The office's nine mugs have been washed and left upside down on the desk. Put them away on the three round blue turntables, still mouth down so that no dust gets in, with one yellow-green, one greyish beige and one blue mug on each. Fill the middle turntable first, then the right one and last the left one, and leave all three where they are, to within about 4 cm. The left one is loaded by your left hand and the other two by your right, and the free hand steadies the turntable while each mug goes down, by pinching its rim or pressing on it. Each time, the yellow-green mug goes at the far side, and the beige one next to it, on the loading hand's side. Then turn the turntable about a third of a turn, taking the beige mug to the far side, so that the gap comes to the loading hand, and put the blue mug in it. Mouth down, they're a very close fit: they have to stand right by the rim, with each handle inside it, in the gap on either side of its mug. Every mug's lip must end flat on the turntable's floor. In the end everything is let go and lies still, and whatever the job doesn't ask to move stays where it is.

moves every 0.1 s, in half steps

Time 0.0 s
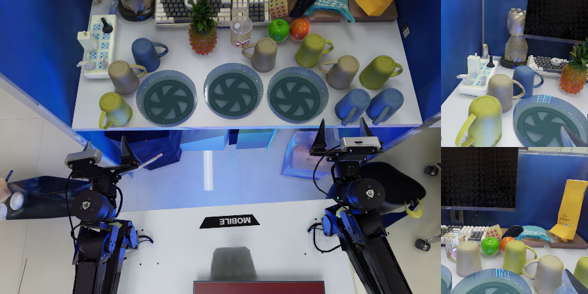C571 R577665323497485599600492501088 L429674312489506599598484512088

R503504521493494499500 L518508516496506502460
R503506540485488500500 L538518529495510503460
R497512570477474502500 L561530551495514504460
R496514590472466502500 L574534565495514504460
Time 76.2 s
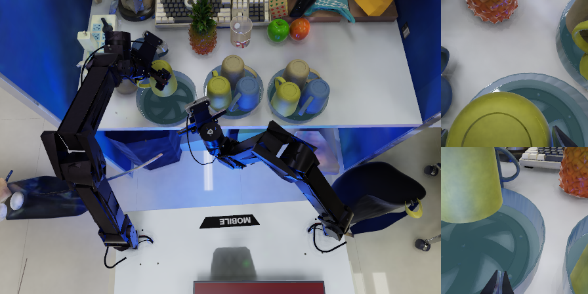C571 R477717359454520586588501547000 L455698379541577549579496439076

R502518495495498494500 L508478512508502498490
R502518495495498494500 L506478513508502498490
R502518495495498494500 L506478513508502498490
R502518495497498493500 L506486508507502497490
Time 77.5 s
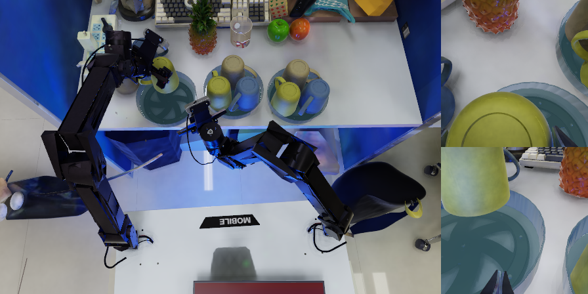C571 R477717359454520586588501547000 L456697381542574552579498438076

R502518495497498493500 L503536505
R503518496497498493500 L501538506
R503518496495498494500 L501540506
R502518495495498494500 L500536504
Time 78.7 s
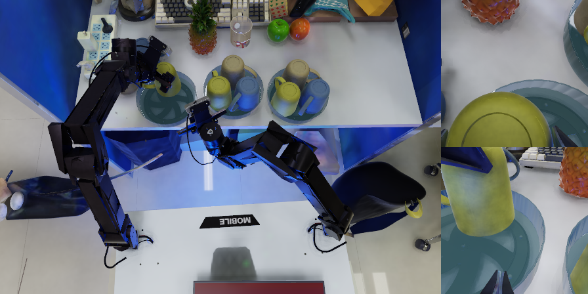C571 R477717359454520586588501547000 L457706383542575551579498438076

R502518495495498494500
R502518495497498493500
R502518495497498493500 L498500501501500502514
R503518496495498494500 L498500501501500502514
R502518495495498494500 L498500501500500500509
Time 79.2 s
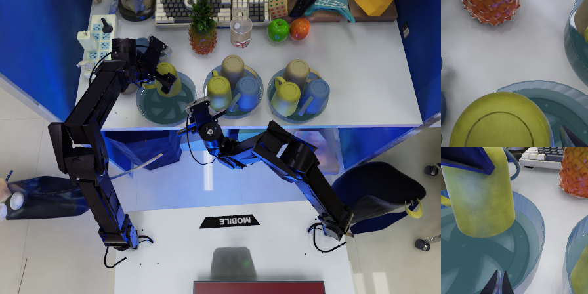C571 R477717359454520586588501547000 L457706383542574552579498438087

R502518495497498493500
R502518495497498493500
R503518496495498494500
R502518495495498494500 L494486492
R502518495497498493500 L488472484
R503518496497498493500 L482446475500498500500
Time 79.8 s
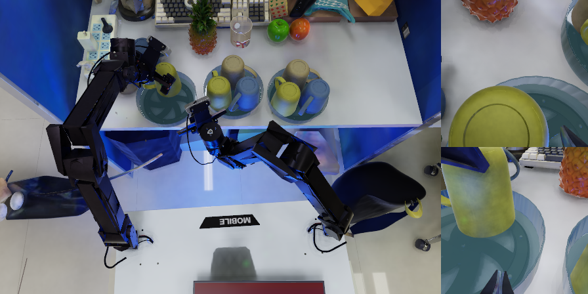C571 R477717359454520586588501547000 L456703381542575551579498438087

R502518495495498494500 L474428472503494501500
R502518495495498494500 L450438477498484501500
R503518496497498493500 L426450484495474503500
R502518495497498493500 L393474493493468503500
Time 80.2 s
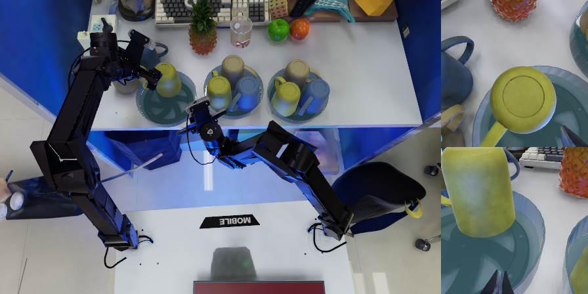C571 R477717359454520586588501547000 L445693378535576555585498447087

R502518495495498494500 L377486498493466503500
R503518496495498494500 L375504506493466503500
R502518495497498493500 L380516512493466503500
R502518495497498493500 L412530515492472502500
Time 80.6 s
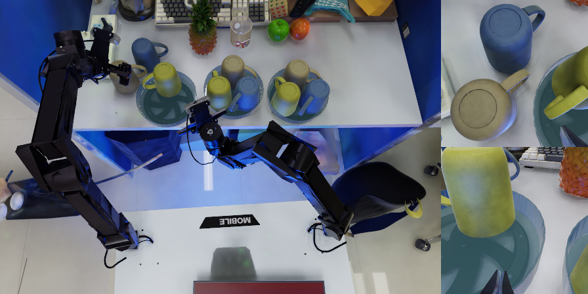C571 R477717359454520586588501547000 L420694379521579558595499468087

R503518496495498494500 L442532514494476501500
R502518495495498494500 L476518509497486499500
R502518495497498493500 L490504507500494500500
R502518495497498493500 L497498504
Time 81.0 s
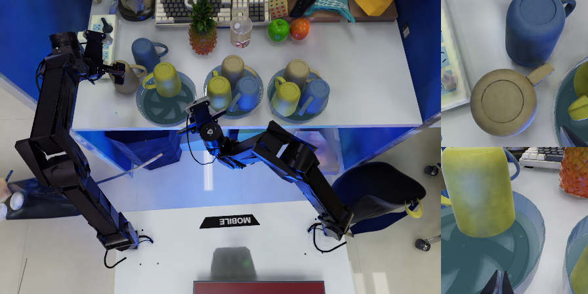C571 R477717359454520586588501547000 L416697380517580558597498475087

R503518496495498494500 L499498503
R502518495495498494500
R502518495497498493500
R502518495497498493500
R502518495495498494500
R502518495495498494500
R502518495497498493500 L502514508
R502518495497498493500 L502530514501498502500
R503518496495498494500 L505544520
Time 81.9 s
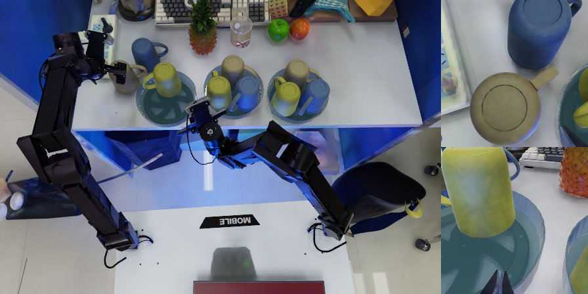C571 R477717359454520586588501547000 L416700382516580558597499476087

R502518495495498494500 L506548522
R502518495497498493500 L506548522
R503518496497498493500 L506546522
R502518495495498494500 L506534517
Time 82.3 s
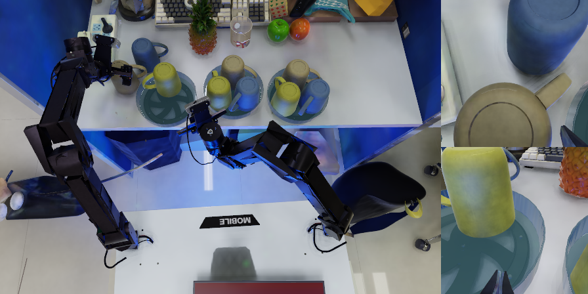C571 R477717359454520586588501547000 L417709386515580558597499476087

R502518495495498494500 L503524512
R502518495497498493500 L502510504
R502518495497498493500 L500504500
R503518496495498494500 L499498498500500500478
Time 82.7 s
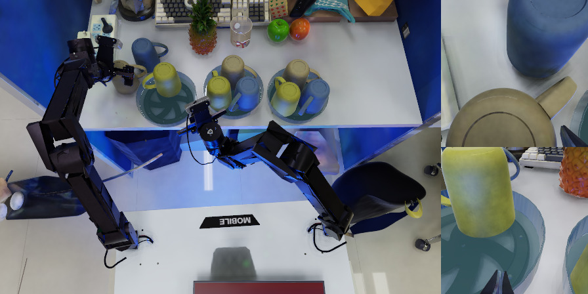C571 R477717359454520586588501547000 L417711387515580558597499476083

R503518496495498494500 L500496496500500500478
R502518495497498493500 L500496496500500500488
R502518495497498493500 L500498496500500500490
R502518495495498494500 L500498496500500500490
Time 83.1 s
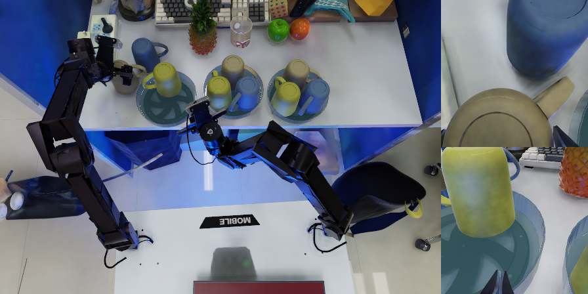C571 R477717359454520586588501547000 L417711387515580558597499476077

R502518495495498494500 L500498496500500500490
R502518495497498493500
R502518495497498493500
R503518496495498494500
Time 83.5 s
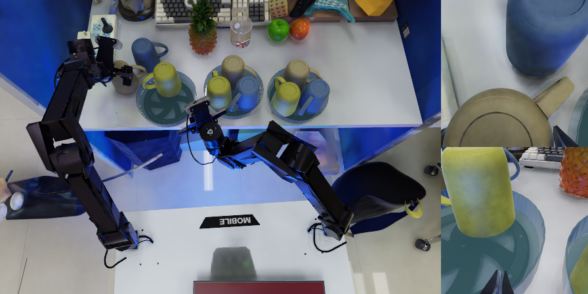C571 R477717359454520586588501547000 L417711387515580558597499476077

R502518495495498494500
R502518495497498493500
R502518495497498493500 L500474500
R503518496495498494500 L500452500500502500490
R502518495495498494500 L504416489503508501490
R502518495497498493500 L511394475504514500490
